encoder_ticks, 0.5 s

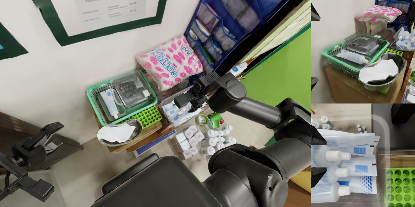R joints 58 -73 -44 -141 15 40 90, 251 -390 117, -9 1 -100, 100 -2 -9, 39. L joints -66 87 -80 -130 -16 -19 -18, 374 142 217, 39 -77 -51, -22 46 -86, 88. Camera 171 -8 750, 25 -34 -91, -51 -84 18
2706,1218,1549,441,2217,2499,3077,39,1292,3037,1134,572,1864,1831,1843,88

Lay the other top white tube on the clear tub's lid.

2727,1028,1460,318,2082,2757,3025,0,1292,3037,1134,572,1864,1831,1843,88
